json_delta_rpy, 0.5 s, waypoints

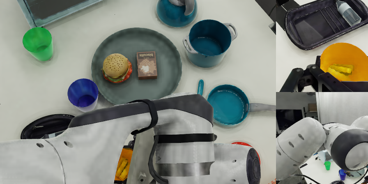R 531 -128 79, -50 49 -72, 69 72 1, 77. Camera 485 -282 918, 20 32 -93, 85 -53 0

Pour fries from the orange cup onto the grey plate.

{"arm": {"position": {"x": 26.6, "y": 23.4, "z": 50.9}, "rotation": {"roll": -21.3, "pitch": -7.7, "yaw": -1.3}, "grip": 0.42}}
